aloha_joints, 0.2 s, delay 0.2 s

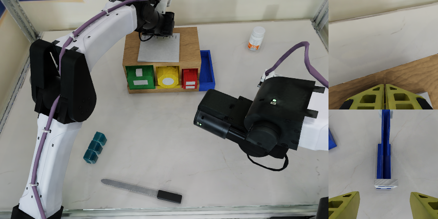R joints 58 79 61 -72 45 88, 219 -179 168, 60 -36 -71, -50 -87 3, 50. L joints -25 140 132 -39 1 -10, 579 28 137, 62 -29 -73, -30 -95 13, 0. Camera -41 14 619, 54 4 -84, -1 -100 -5
[-0.441, 2.448, 2.307, -0.673, 0.011, -0.176, 0.00, 1.021, 1.381, 1.069, -1.258, 0.781, 1.536, 0.54]

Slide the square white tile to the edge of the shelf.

[-0.464, 2.340, 2.079, -0.705, 0.011, -0.217, 0.00, 1.021, 1.381, 1.069, -1.258, 0.781, 1.536, 0.55]
